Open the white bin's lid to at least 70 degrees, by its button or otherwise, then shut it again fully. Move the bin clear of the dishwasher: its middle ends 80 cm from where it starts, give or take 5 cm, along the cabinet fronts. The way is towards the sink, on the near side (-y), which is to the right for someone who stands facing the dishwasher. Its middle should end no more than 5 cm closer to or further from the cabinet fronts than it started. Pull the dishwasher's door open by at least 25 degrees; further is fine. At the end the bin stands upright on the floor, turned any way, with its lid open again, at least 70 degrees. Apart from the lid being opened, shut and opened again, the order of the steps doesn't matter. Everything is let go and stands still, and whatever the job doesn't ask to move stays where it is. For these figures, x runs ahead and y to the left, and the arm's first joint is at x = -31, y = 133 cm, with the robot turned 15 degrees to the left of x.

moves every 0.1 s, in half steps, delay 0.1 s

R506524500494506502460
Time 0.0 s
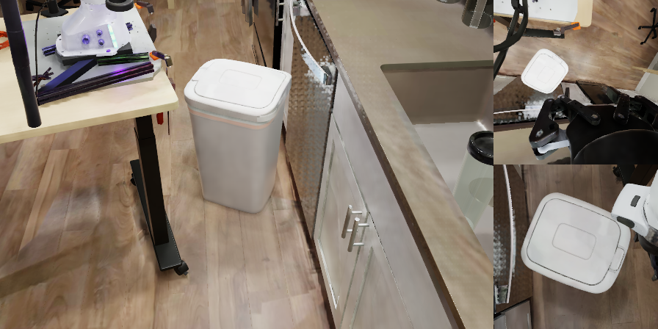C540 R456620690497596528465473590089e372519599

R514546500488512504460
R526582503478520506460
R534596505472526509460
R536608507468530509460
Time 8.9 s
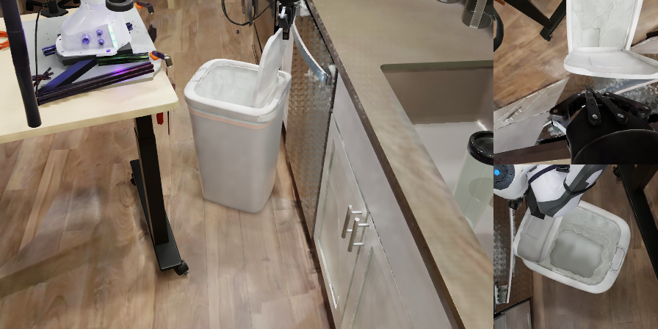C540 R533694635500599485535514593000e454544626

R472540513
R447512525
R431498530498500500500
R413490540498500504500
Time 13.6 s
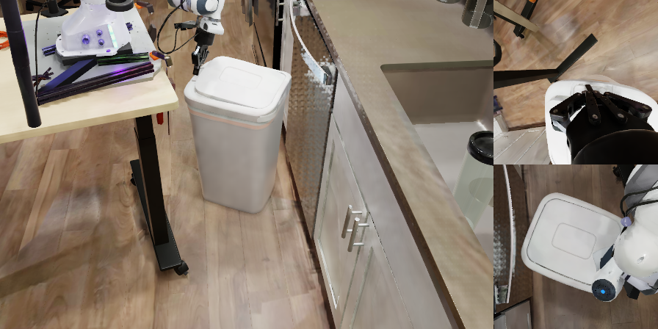C540 R451754682474592470528537589000e447585670

R502500500
R502480500
R504450500
R500426496
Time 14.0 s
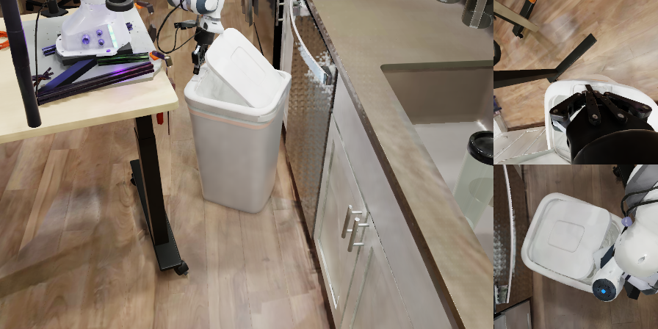C540 R451752682474592471528536589000e447583669

R498430498
R496450496
R496482496
R498496498
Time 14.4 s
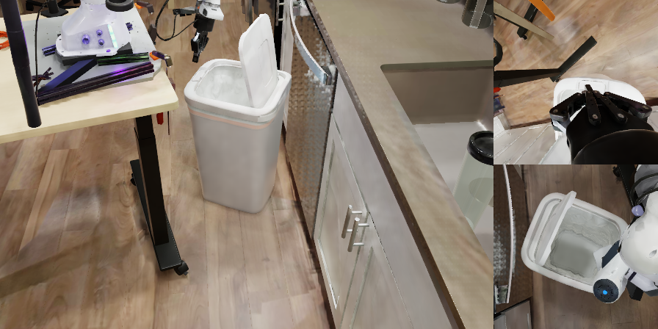C540 R452740682475592471528536589000e445571668

hold
hold
hold
R514492480504500500540
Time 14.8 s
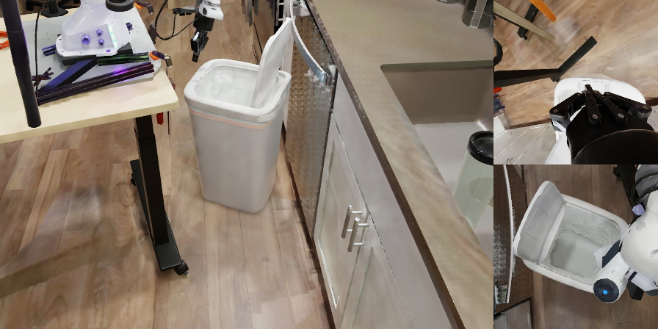C540 R451740682474592470528536589000e445570667

R529482459508500500540
R552464427516502498540
R560454413518504498540
R564462403520504496540
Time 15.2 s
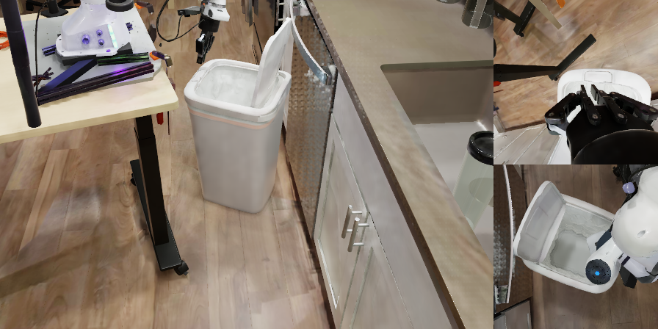C540 R459735672475594477529530591025e450566659

R564474401522504496540
R560502399524504497539
R558518395524502497530
R552536405522502496521
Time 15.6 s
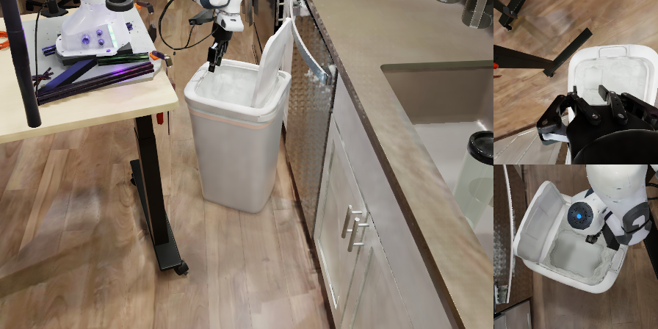C540 R473732650478597493532515594062e461562638

R546544415522504496512
R535538443516502498500
R527526457512502498500
R512510486
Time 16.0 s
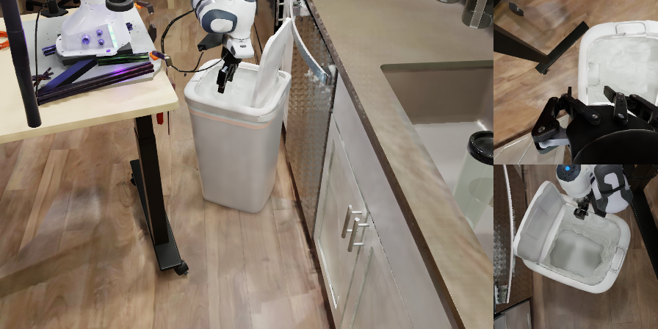C540 R482740633480598506535501594078e471569616

hold
R498500508
hold
hold
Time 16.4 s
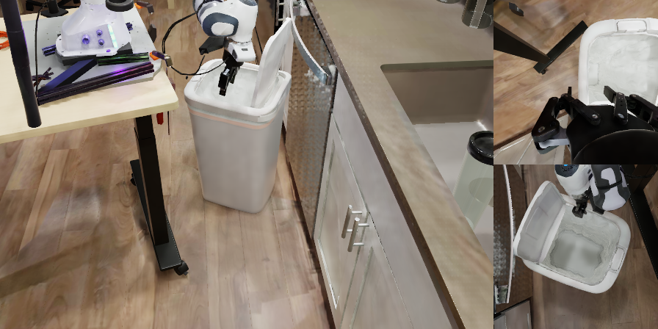C540 R483741633480598507535500594078e472571613

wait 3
R496520502
R492542502
R488568504
R490574502
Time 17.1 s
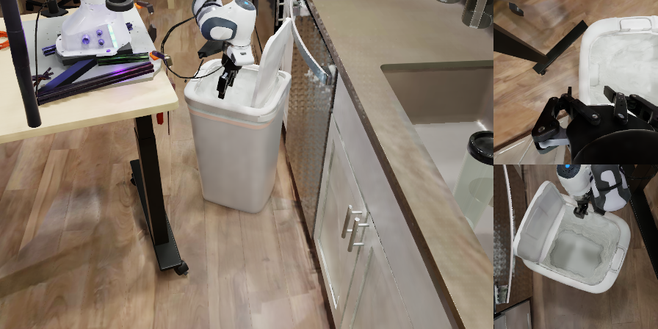C540 R481746633480598508535500594078e473576613

R492570504
R492566504
R492556504
R494548502
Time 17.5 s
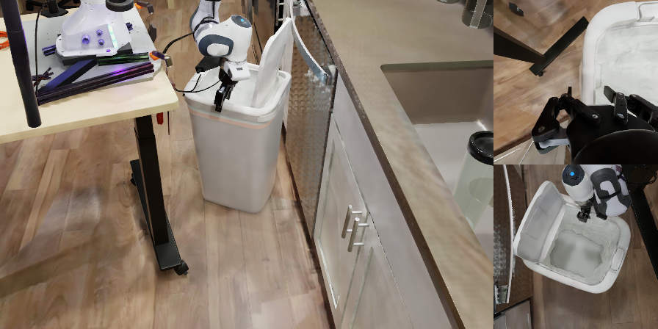C540 R479760634480598508535500594078e476589616

R500524500
R504506500
R504496500
R500498498
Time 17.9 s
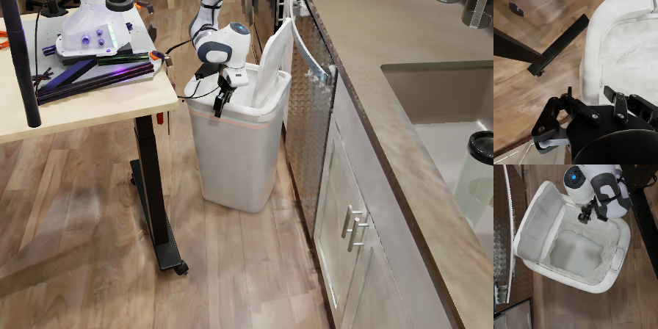C540 R478765634480598508535500594078e476595616

hold
hold
hold
hold
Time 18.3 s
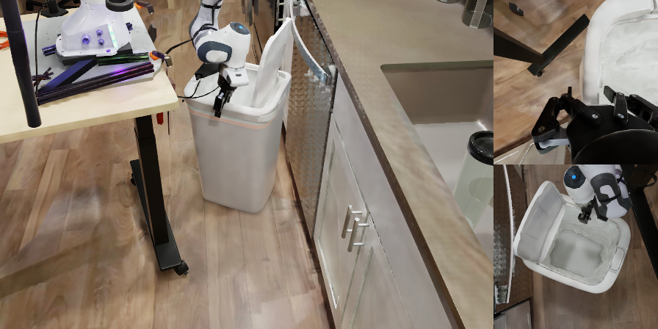C540 R478765634480598508535500594078e476595616

R500498500500500500460
R500498500500500500460
R500498500500500500460
R500500500500500500460
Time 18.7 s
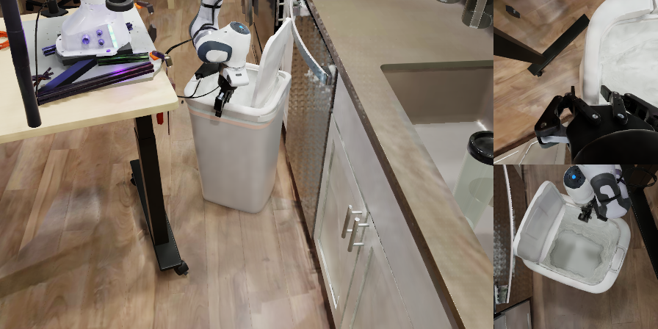C540 R478765634480598507535500594061e476594616

R500500500500500500460
R500500500500500500460
R500498500500500500463
R500498500500500500472
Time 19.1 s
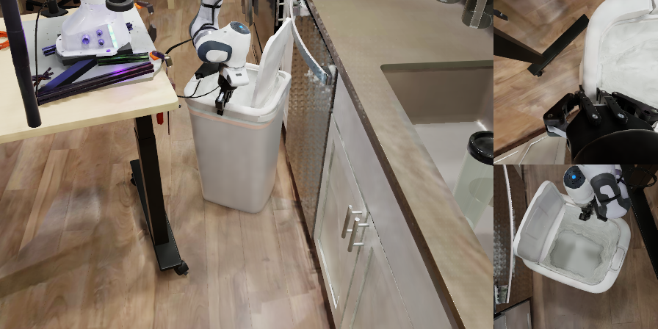C540 R478764634480598508535500594028e476594616

R504494478500492500472
R509490456500484500472
R518482428500476502490
R524476419502472502490
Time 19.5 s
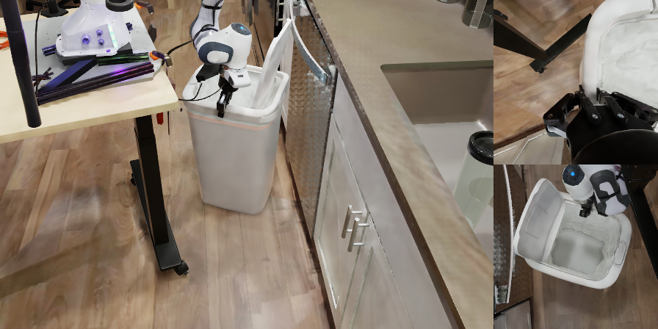C540 R479764628479598505527500596028e476593614

R530478407502468500490
R532486399500466500490
R532494395500468500490
R536494395500470500490
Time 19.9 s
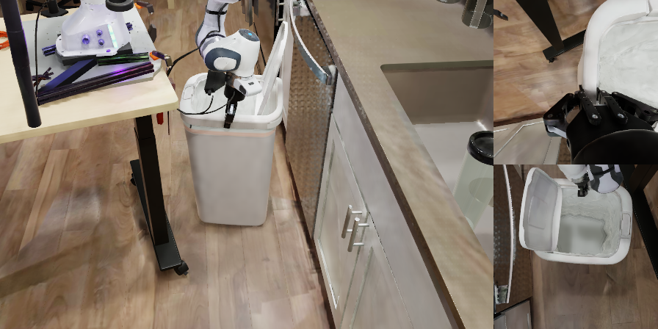C540 R485762608478598500503501600028e476591603

R536494395502476500490
R534496393502478500490
R534496395502484500490
R538496395500488500490
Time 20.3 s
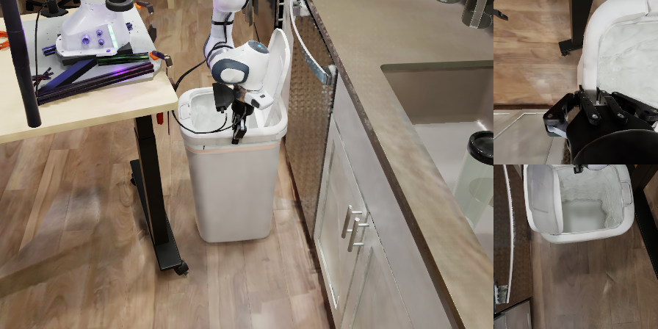C540 R491761585478598497486500599028e474591590

R538494395500492500490
R542494395
R532496393502504500490
R525496389502510500490
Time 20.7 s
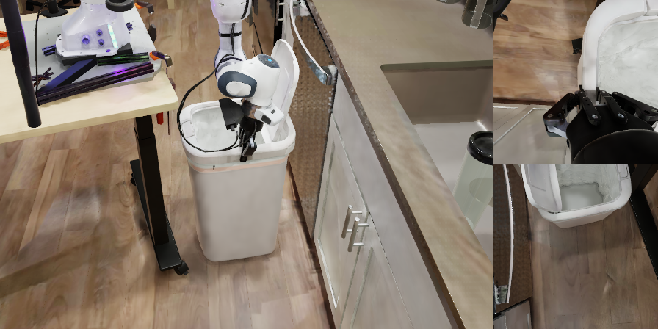C540 R498761563478598496481500598028e470593577

R511496388502516500490
R503494388500518500490
R496494390500520500490
R494494390500518500490
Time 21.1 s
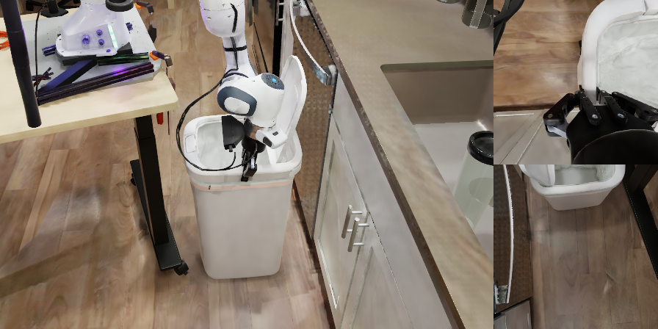C540 R499761539478597498493500600028e463597564

R493494388500520498490
R491494386500522498490
R487494388502526500490
R485494388502528500490
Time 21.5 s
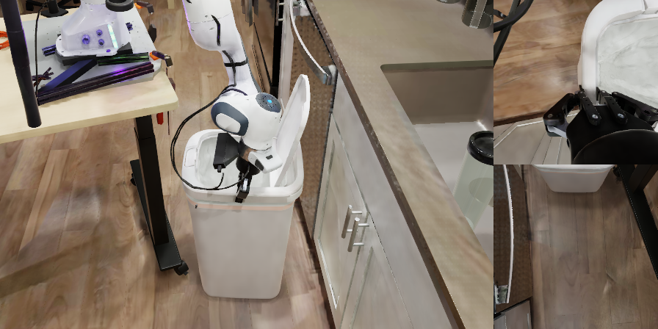C540 R495761516478598502509500600028e456601555

R478496393500530500490
R472500395500530498490
R472504411500528500490
R474506419500526500490
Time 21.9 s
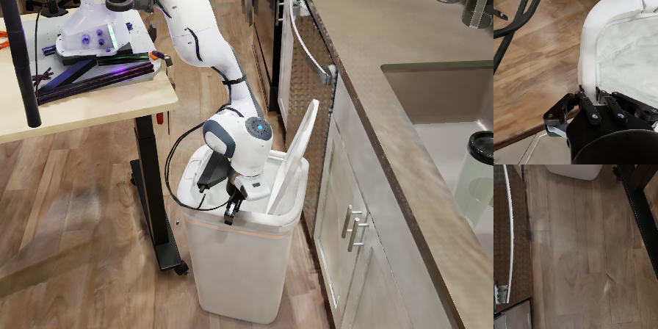C540 R488762495479598507531500595028e448609548

R481504440500520500490
R487500452498516500490
R495500472498510500490
R498500488
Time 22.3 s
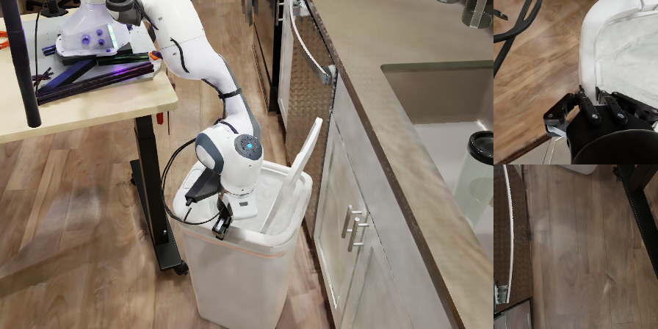C540 R484763485480598510543499590028e443616545

R502500496
R502500496
R502500496
R502500496
R502500496
R502500496
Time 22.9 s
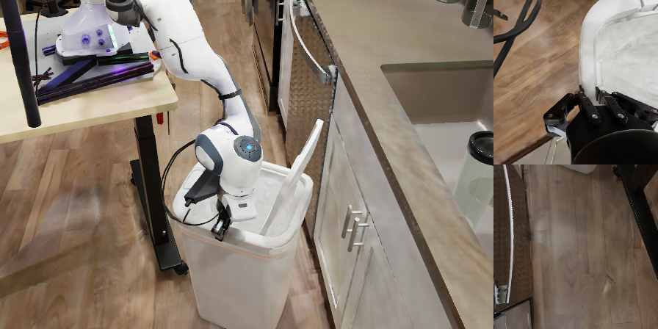C540 R484763484480598510544500590028e443617545

hold
hold
R500500498500500500536
R500502498500500500536
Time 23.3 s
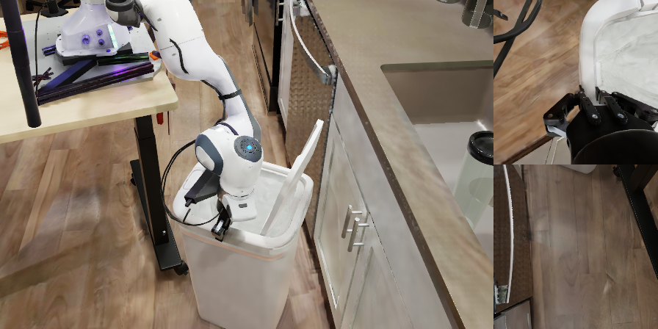C540 R484763484480598510544500590028e443618545

R500502498500500500536
R496506504502498500527
R492506506496496492518
R488504504492496482509
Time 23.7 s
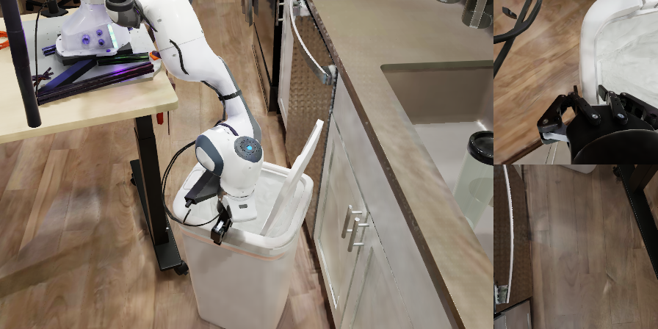C540 R484763483481598509544500590059e442617545

R474502511489496470500
R470500513487496464500
R472502515483494460500
R474504517485494462500
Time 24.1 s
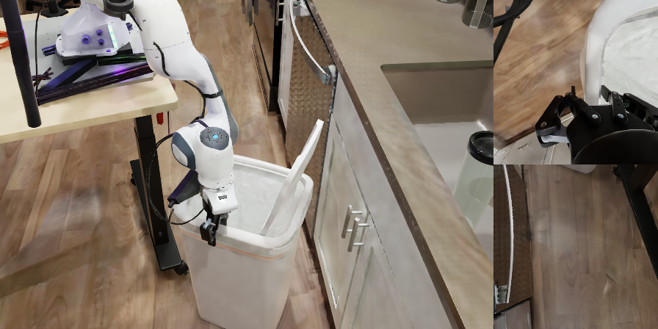C540 R480764484503600498542500591064e437609539

R482502514489496470500
R486500508492496480500
R498498504496498490500
R504500506
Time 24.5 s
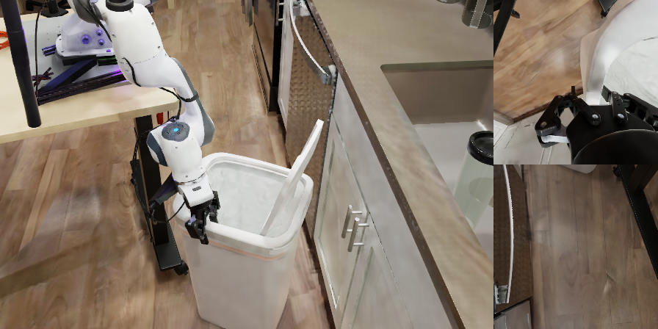C540 R476765485521597490539500592064e427608534

R504498504
hold
hold
hold
R500500502500500500460
